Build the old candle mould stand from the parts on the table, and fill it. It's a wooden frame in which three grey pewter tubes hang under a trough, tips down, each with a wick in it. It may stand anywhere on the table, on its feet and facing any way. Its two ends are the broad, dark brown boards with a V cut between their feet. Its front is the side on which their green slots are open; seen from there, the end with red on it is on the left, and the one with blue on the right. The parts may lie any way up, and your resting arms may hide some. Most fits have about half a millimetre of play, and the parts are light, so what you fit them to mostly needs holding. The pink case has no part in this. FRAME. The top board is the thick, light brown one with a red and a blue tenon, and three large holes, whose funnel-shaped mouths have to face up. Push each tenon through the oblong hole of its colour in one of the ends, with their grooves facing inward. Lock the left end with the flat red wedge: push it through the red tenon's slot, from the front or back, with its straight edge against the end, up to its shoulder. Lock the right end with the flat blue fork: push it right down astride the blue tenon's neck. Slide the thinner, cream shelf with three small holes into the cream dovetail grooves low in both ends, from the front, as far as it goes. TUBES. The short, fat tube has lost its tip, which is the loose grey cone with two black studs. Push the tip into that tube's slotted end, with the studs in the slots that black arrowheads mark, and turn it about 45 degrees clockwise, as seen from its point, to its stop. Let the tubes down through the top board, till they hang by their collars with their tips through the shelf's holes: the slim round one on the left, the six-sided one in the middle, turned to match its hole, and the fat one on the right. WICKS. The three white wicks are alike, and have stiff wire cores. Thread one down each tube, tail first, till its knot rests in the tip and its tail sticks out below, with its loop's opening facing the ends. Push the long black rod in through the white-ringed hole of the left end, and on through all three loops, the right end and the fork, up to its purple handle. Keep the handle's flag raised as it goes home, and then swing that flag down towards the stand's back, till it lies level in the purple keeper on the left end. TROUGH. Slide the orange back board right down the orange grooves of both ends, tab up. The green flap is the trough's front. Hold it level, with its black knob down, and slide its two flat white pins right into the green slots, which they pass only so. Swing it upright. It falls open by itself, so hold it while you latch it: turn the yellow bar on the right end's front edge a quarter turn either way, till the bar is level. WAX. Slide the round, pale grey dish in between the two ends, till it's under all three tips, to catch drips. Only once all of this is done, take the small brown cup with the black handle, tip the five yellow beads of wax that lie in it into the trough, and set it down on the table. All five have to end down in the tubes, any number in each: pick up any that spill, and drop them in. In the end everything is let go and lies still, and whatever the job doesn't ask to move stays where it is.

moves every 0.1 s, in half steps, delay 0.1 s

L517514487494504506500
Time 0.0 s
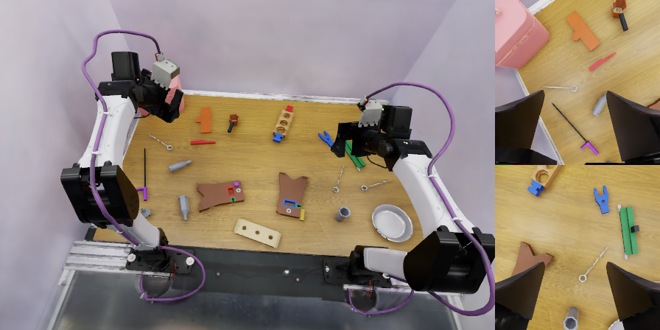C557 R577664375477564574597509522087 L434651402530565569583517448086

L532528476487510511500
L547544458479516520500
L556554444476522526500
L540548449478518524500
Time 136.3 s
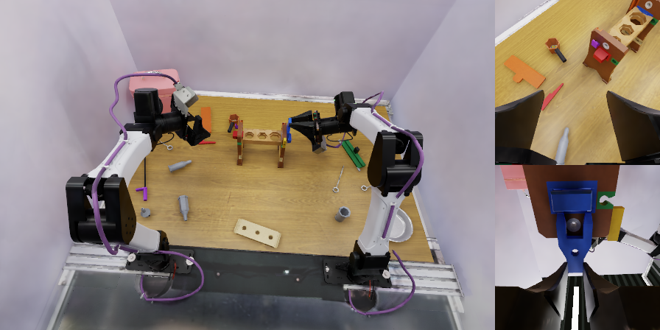C557 R534664394405529507493499400022 L461662393570539559564500423087

R506506504
R506506504
R504506502
R504506502
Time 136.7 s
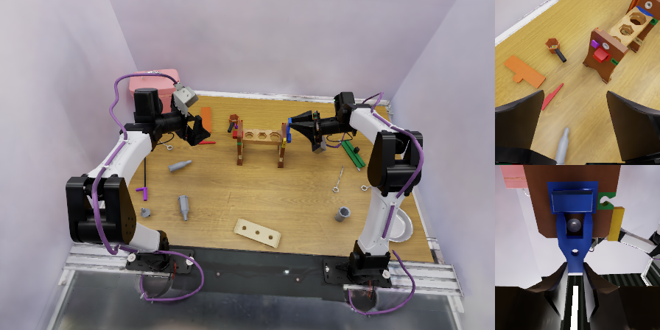C557 R534664394404528507493500400022 L461662393570539559564500423087

R504506502
R504506502
R504504502
hold
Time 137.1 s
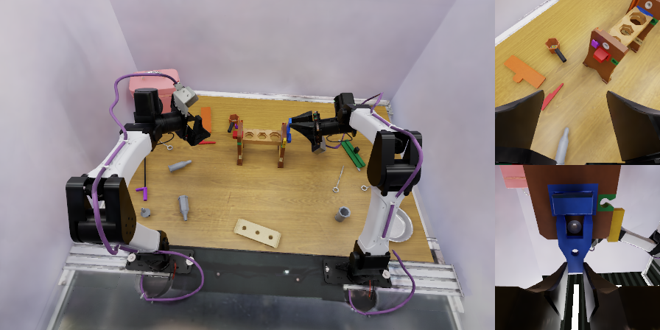C557 R534664394404527507493499400022 L461662393570539559564500423087

hold
hold
hold
R500502498
R502506498
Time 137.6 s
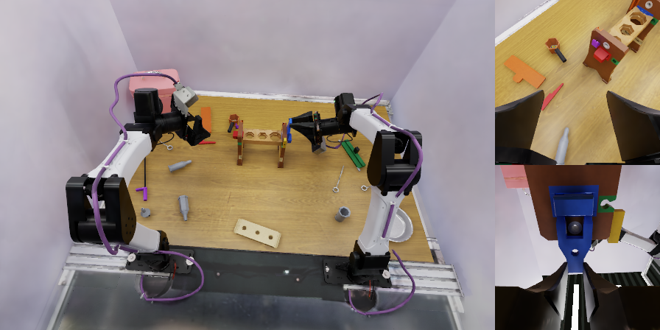C557 R534665394404527507493499400022 L461662393570539559564500423087

R502508498
R502510500
R500510500
R500512502
R500510502
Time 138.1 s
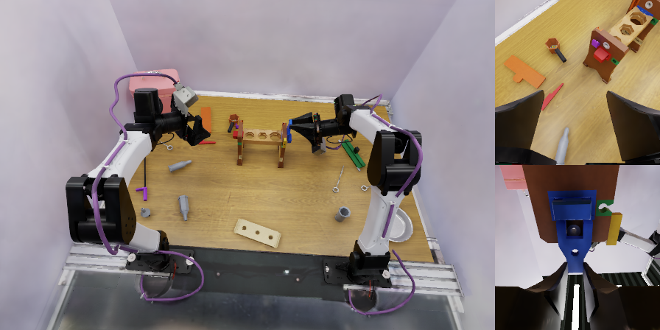C557 R535666394404527507493499400022 L461662393570539559564500423087

R500506502
hold
hold
hold
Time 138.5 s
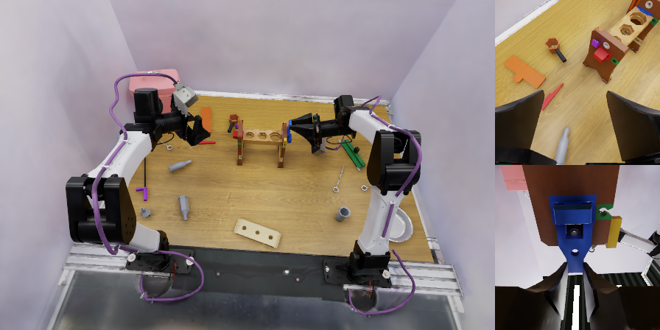C557 R535667394404527507493499400022 L461662393570539559564500423087

R496518500500500496490
R494534500498502494490
R494546502495502492490
R496554502493504490490
R496558502489504487490
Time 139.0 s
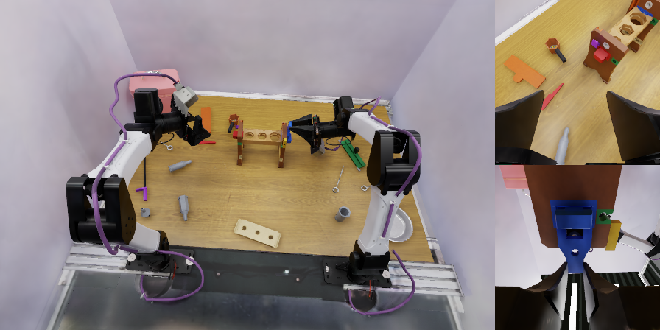C557 R534668394404526507493501400022 L461662393570539559564500423087

R496564504489504487490
R498582504482506477490
R500602504478508472490
R502612504475510466490
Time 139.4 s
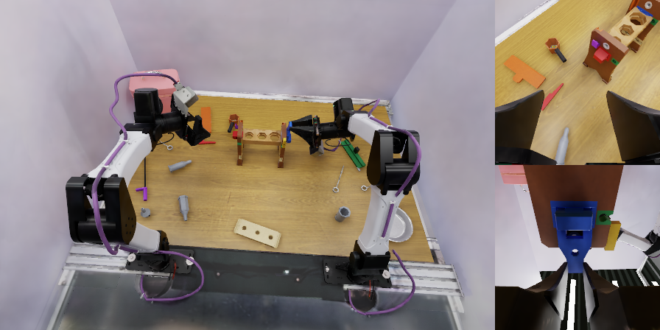C557 R535668394403523507494502400022 L461662393570539559564500423087

R502622504473510462490
R502622504473510462490
R502620504473510462490
R500592506480508471490
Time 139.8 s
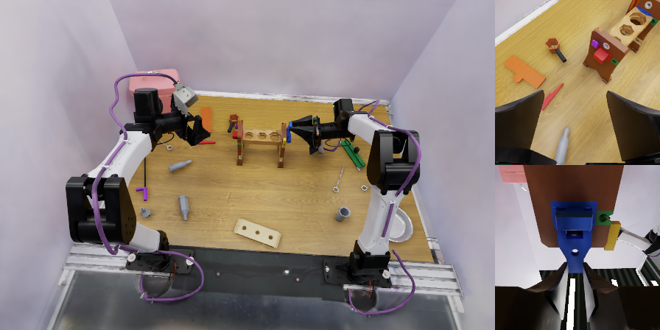C557 R535668394403522507494503400021 L461662393570539559564500423087

R498562506486506479490
R496546506491504485490
R496528504493504488490
R494530504493504488490
R496534504493504486490
R496534504493504486490
R496534504493504486490
R494534504493504486490
R494534504493504486490
R496532504493504486490
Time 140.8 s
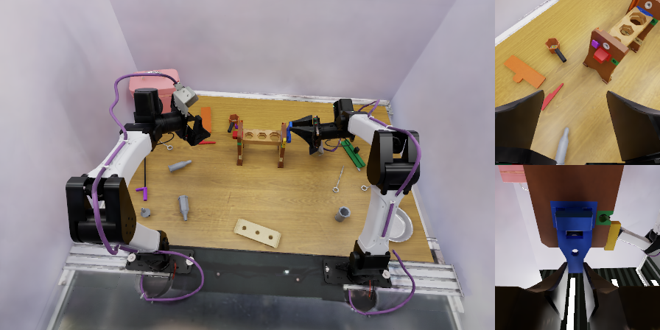C557 R535668394403521507494503400021 L461662393570539559564500423087

R496530504493504488490
R496530504493504488490
R496542504489504481490
R498554504484506475490
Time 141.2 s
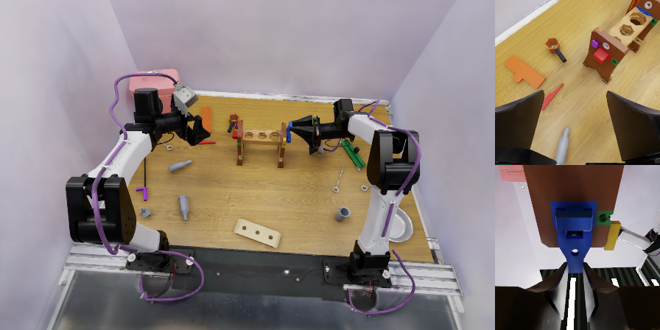C557 R535668394402521507494502400021 L461662393570539559564500423087

R498574504482508471490
R500594506480508467490
R502612504477510462490
R504628504473510458490
R506644502468512452490
R508660499466512446490
R508660499466512446490
R508658499466512446490
R508658499466512446490
R508658499466512446490
R508658499466512448490
R508658499466512446490
R508658499466512446490
R508656499466512446490
R508656499466512448490
R508656499466512448490
R508656499466512446490
R508656499466512446490
R508656499466512446490
R500500500500500500490
hold
R500504500
R500508500
R498526502493502488490
R498544502488504479490
R496562504484506471490
R498576506479508465490
R500604504475510460490
R502632504471512454490
R506648502470512450490
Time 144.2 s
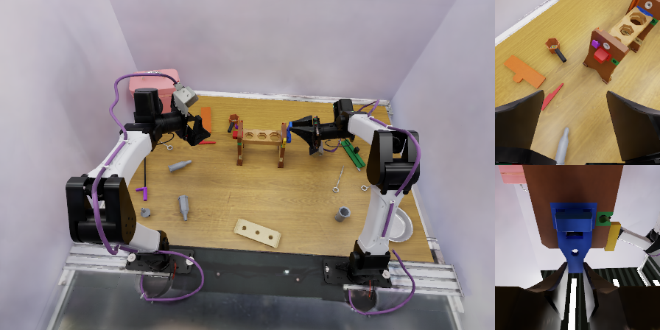C557 R535668394403522507493501400021 L461662393570539559564500423087

R506646502470512450490
R504644500472512450490
R508660499468512444490
R508660499468512444490
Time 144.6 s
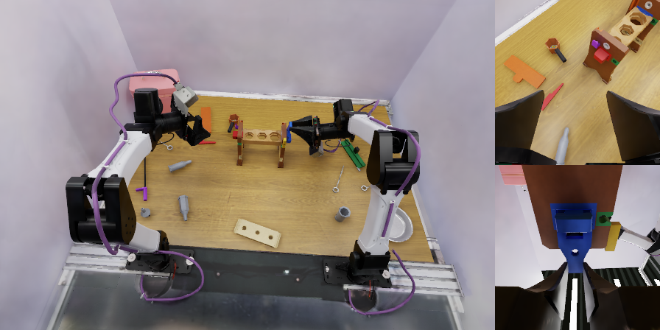C557 R535668394403522507493500400021 L461662393570539559564500423087

R508658499470512446490
R508660497468512446490
R508660497468512446490
R508656499470512446490
R508656499470512446490
R508656499470512446490
R508656499472512446490
R508656499472512446490
R508656499472512446490
R508656499472512446490
R506656500472512446490
R508656499472512446490
R500500500500500500490
hold
R500506500
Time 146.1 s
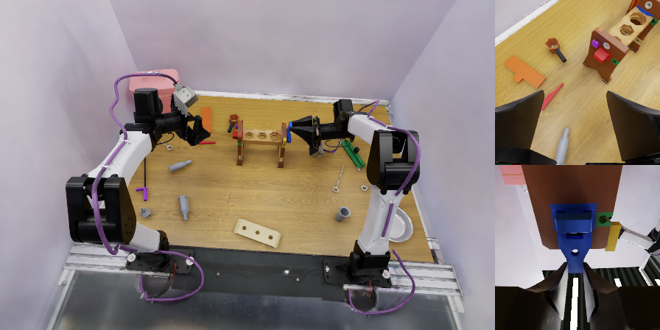C557 R535668394403521507493500400021 L461662393570539559564500423087

R500512500496502494490
R500512498496502494490
R496506498495502490490
R492502499497502484490
R494498500497502484490
R494494500497502484490
R494486500497502484490
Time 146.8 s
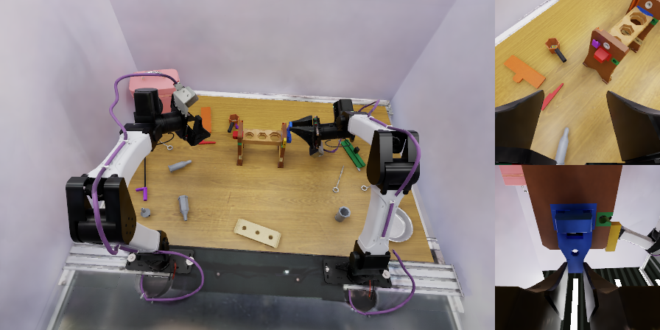C557 R535668394403522507493500400021 L461662393570539559564500423087

R494478500497502486490
R494470498499502488490
R494464498501500490490
R496466498503500492490
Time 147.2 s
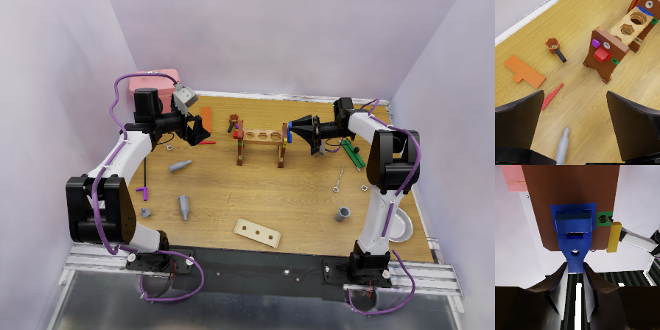C557 R535668395404526507492497400021 L461662393570539559564500423087

R496466498504500494490
R494466496506500496490
R494464496506500498490
R494466496508498497490
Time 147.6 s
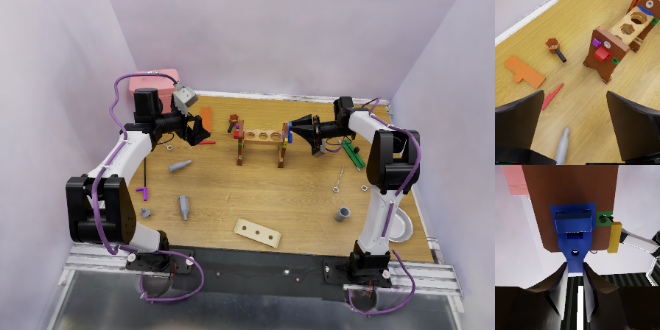C557 R535669395404528507491496400022 L461662393570539559564500423087

R494466496508498497490
R494466496506498498490
R496466498508500499490
R500468498508500503490
R500470500508500505490
